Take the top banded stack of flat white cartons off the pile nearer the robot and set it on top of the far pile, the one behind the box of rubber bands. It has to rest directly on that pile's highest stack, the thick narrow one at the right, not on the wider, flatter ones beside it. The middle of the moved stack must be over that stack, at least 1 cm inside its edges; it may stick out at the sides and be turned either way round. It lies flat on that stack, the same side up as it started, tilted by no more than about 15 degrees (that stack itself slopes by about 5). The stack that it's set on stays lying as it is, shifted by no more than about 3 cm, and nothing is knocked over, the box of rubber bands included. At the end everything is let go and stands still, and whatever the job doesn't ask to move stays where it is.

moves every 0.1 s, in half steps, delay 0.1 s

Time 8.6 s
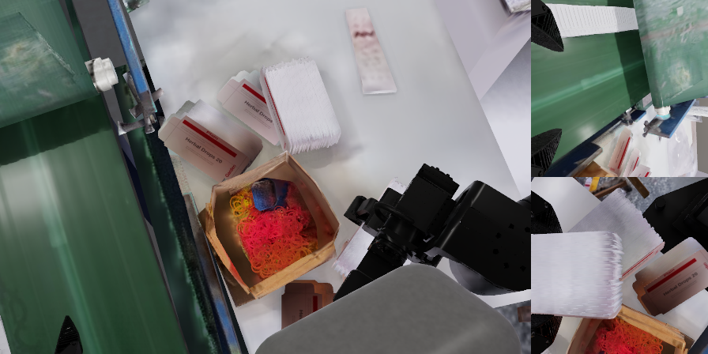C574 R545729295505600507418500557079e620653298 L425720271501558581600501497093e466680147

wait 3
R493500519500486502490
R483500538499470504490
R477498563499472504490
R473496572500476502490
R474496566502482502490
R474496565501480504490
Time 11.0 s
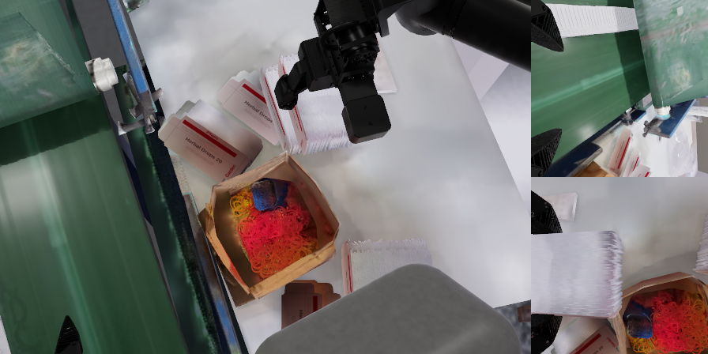C574 R520730349492600501404493473079e592647309 L425720271501558581600501497093e466680147

R492512525
R489520518
R491522515
R494520511
R494514509
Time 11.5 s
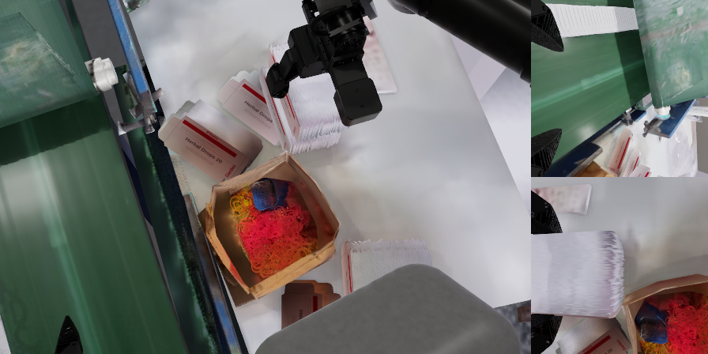C574 R518734355492600501405493470079e581648310 L425720271501558581600501497093e466680147

R497508506
R498510502
R498512500
R498516498
R498516498
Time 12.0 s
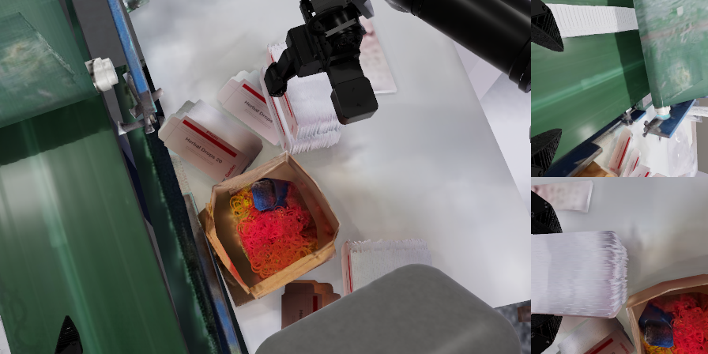C574 R517737356492600501405493470079e579649310 L425720271501558581600501497093e466680147

R500510498
R498504498
hold
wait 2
R498502498498502502514
R500502498500502502514
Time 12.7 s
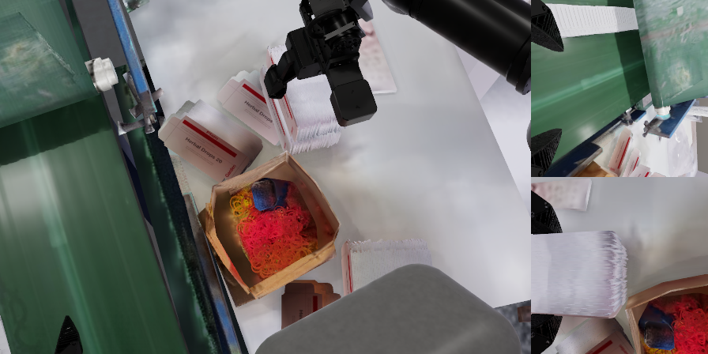C574 R517738356492600501405493470080e578650310 L425720271501558581600501497093e466680147

R500502500500500500512
R500500500500500500506
hold
hold
hold
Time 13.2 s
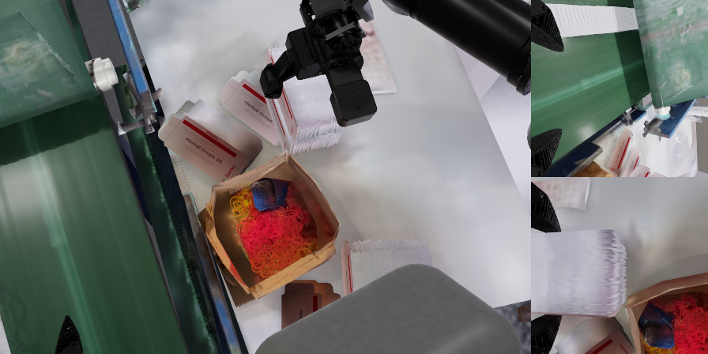C574 R517738355492600501405492470092e579649310 L425720271501558581600501497093e466680147

hold
R502478500
R504456499
R504432503
R504420503
R505428495
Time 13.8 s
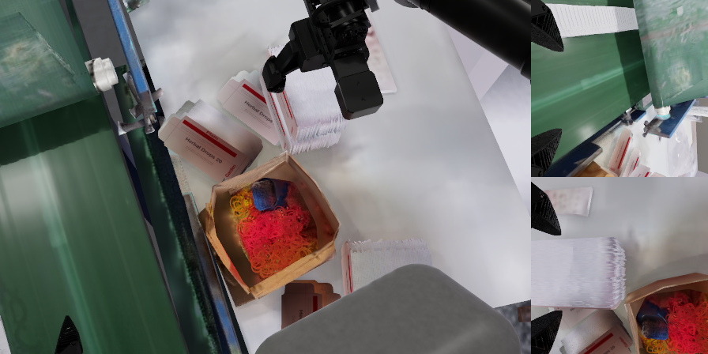C574 R518729355492600500405492471092e582646310 L425720271501558581600501497093e466680147

R507442485
R506470487
R501488496
hold
hold
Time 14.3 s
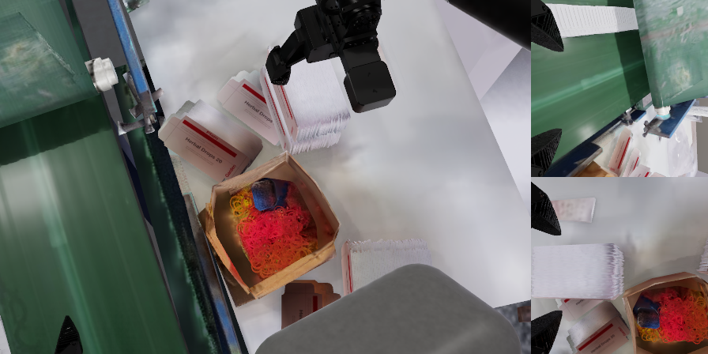C574 R519720353492600501405492471092e587642310 L425720271501558581600501497093e466680147

hold
hold
hold
hold
hold
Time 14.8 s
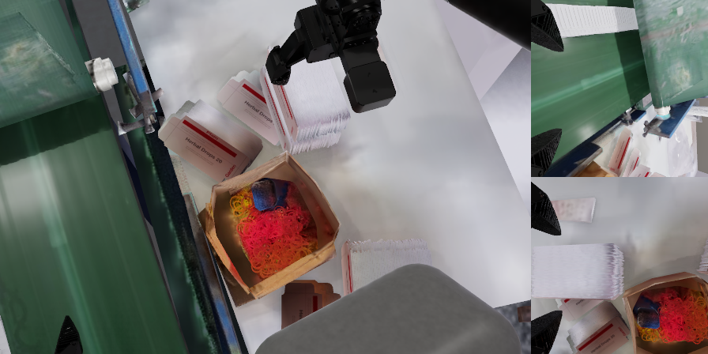C574 R519720353492600501405492471092e587642310 L425720271501558581600501497093e466680147

hold
hold
hold
hold
hold
